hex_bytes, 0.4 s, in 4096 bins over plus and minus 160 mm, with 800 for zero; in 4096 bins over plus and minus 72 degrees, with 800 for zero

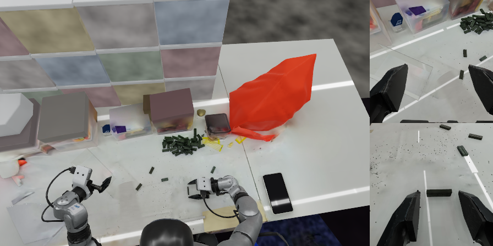R 18 1033 194, -88 47 -6, -6 1 100, 49. L -320 869 218, 30 62 72, 94 -8 -32, 80. Camera 1046, -1 90 45, 100 1 0

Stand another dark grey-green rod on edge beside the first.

90387C6897A07F484860C800800800800800800000
